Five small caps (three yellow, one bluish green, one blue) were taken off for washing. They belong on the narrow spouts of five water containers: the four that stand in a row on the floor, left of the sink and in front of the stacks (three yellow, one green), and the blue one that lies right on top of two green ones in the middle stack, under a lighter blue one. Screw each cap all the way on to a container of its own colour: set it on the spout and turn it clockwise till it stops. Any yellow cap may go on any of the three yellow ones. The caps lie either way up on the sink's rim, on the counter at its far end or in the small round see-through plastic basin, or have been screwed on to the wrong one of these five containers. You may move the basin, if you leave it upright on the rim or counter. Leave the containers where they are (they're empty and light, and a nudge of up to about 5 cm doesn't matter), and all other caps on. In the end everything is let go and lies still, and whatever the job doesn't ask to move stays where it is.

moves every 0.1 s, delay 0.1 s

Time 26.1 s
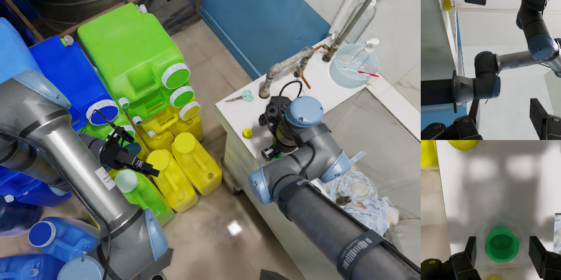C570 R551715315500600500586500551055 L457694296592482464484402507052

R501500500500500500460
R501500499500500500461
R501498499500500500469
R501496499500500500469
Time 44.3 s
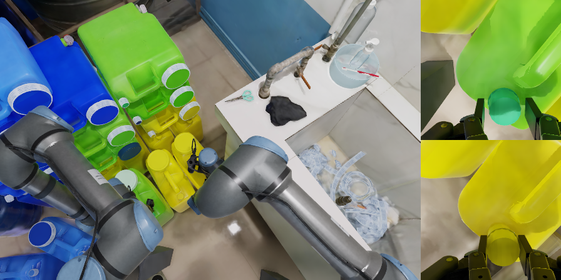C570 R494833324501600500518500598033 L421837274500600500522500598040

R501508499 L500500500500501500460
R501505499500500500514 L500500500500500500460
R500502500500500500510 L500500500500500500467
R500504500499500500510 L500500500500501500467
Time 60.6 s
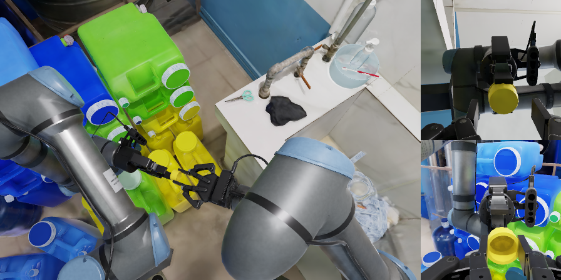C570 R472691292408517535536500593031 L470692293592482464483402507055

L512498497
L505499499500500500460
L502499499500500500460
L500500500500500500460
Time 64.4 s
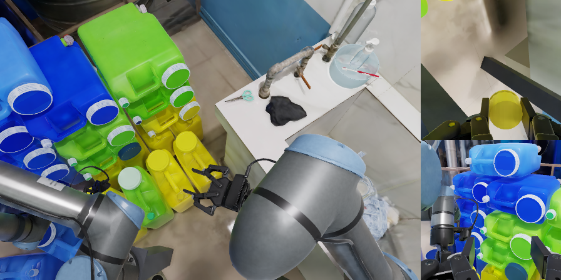C570 R480690289408517535536500593058 L422767264563576486576443530033

L464561480491473526490
L464561481492471525490
L464561481493470524490
L464560482494468524490
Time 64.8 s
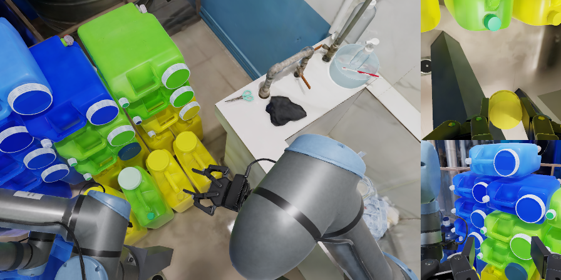C570 R480690288408517535536500593058 L409790257539592495573473562033

L463560483495467523490
L465557484497467522490
L466554485497468521490
L474542489499474516490
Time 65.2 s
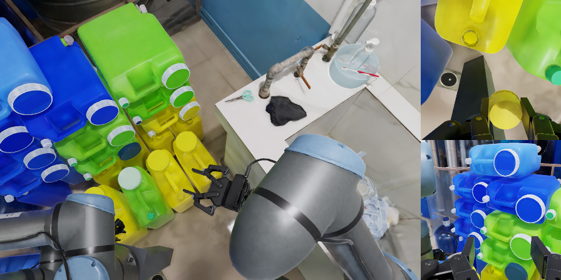C570 R480690288408517535536500593058 L395811250512599499545495589033

L480533492500480512490
L489518496500489507490
L494510498500494504490
L498502500
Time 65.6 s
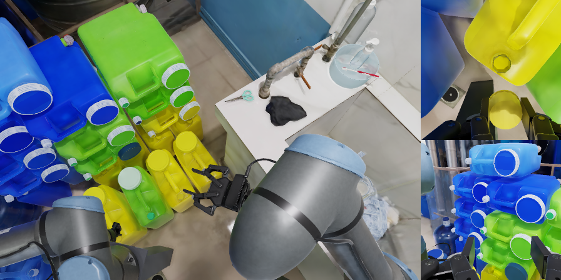C570 R480690288408517535536500593058 L390820248500600500529500596033

hold
hold
hold
L497502501
L496504501
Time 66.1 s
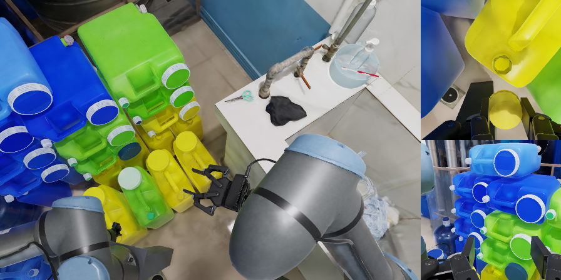C570 R480690288408517535536500593058 L390820248500600500528500596033

L490511503
L486516505
L483521507
L484521507
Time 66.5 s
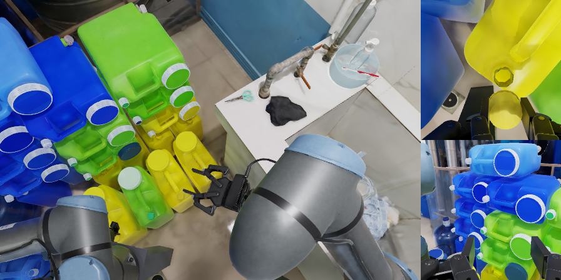C570 R480690288408517535536500593058 L385825249500600500528500596033

L489520505
L495518503
L499515501
L500514500
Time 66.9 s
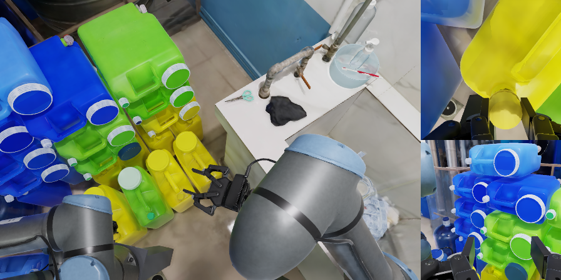C570 R480690288408517535536500593058 L382832251500600500528500596033

L501509500
L501506500
L500504500500499500514
L500505500500499500510
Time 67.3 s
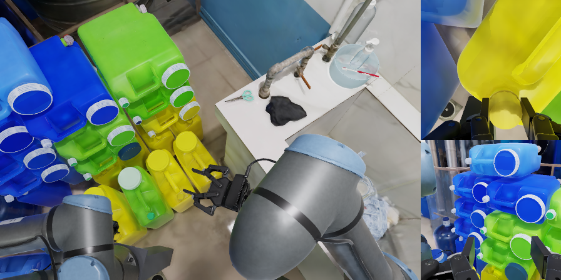C570 R480690288408517535536500593058 L382835251500600500528500596033

L500505500500499500510
L501505500500500500507
L500503500
hold
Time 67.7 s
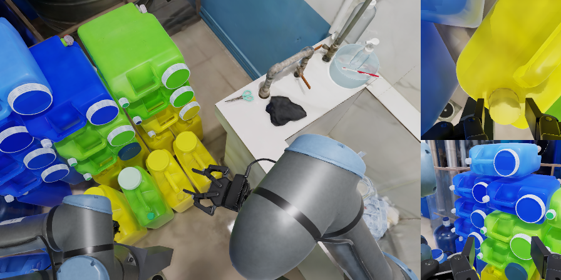C570 R480690288408517535536500593058 L382837251500600500527500596043

hold
hold
L500500500500500500460
L500500500500500500460
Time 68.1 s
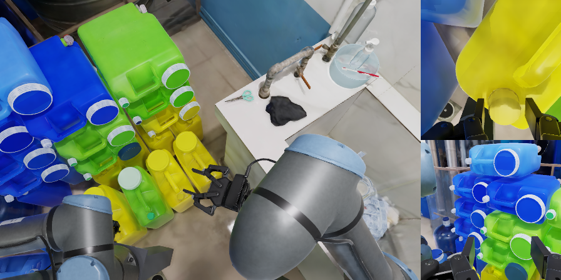C570 R480690288408517535536500593058 L382837251500600500527500596042

L500500500500503500460
L500500500500506500467
L500500500500525500467
L500500500500541500467
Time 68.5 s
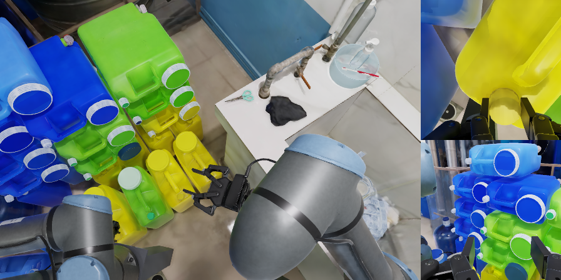C570 R480690288408517535536500593058 L382837251500600500536500593033

L500500500500556500490
L499500500500559500490
L499500500500559500490
L499500500500557500490
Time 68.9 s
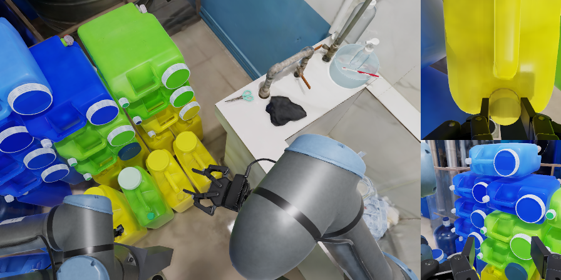C570 R480690288408517535536500593058 L383837251500600500590500545033

L499500500500545501490
L500500500500534501490
L500500500500516500490
L501500500500507499490
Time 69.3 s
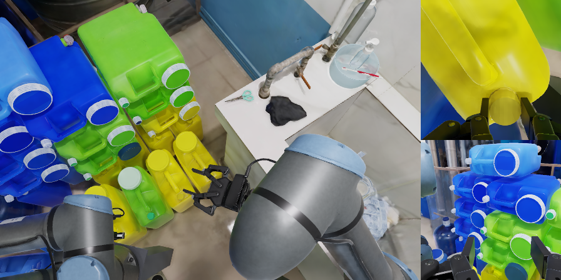C570 R480690288408517535536500593058 L382837251500600500600500499033

hold
hold
hold
hold
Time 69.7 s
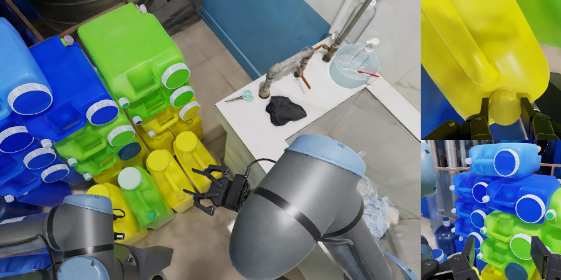C570 R480690288408517535536500593058 L383837251500600500600500499033

L501500500500500500521
L501500500500500500521
L500494500500500500521
L501488500500500500517
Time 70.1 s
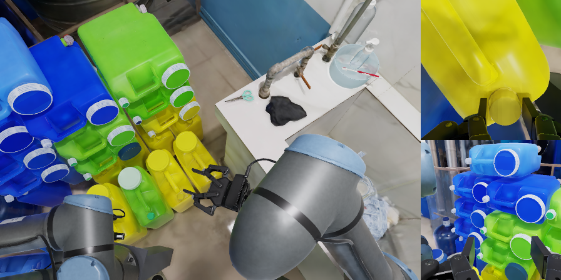C570 R480690288408517535536500593058 L383837251500600500600500499050

L500479500
L500475500
L498477500
L499481500
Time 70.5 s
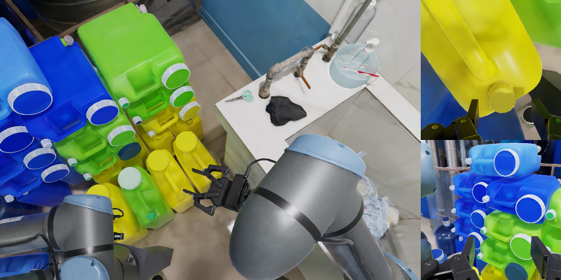C570 R480690288408517535536500593058 L383828251500600500600500498054

L499489500
L500493500
L500498500
hold
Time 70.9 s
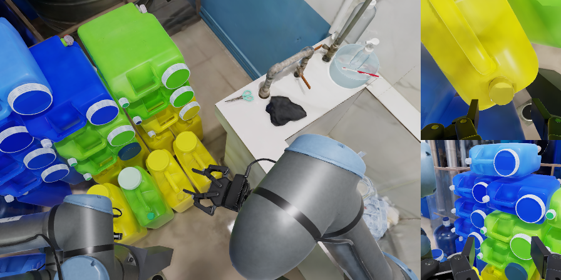C570 R480690288408517535536500593058 L383826251500600500600500499054

hold
hold
hold
hold
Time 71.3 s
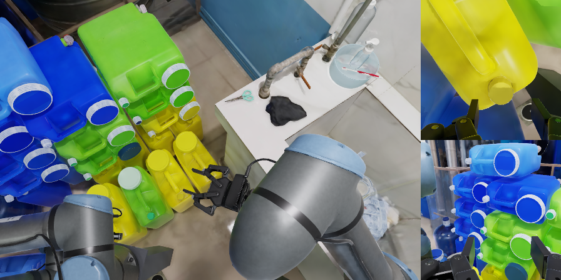C570 R480690288408517535536500593058 L383826251500600500600500499054

hold
hold
hold
hold
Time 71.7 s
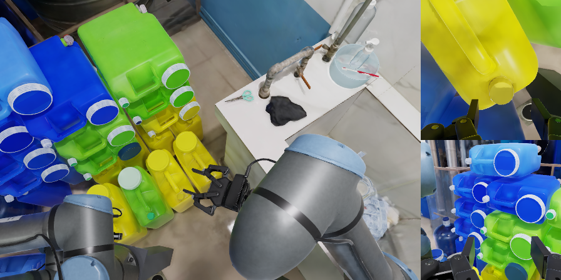C570 R480690288408517535536500593058 L383826251500600500600500499054

hold
hold
hold
hold
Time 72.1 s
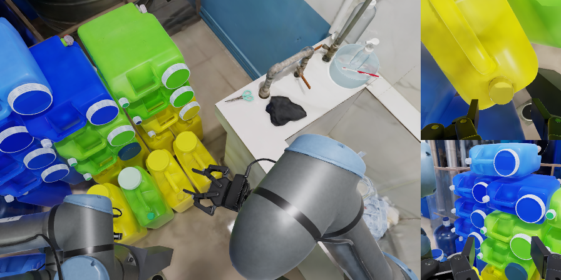C570 R480690288408517535536500593058 L383826251500600500600500499054

done
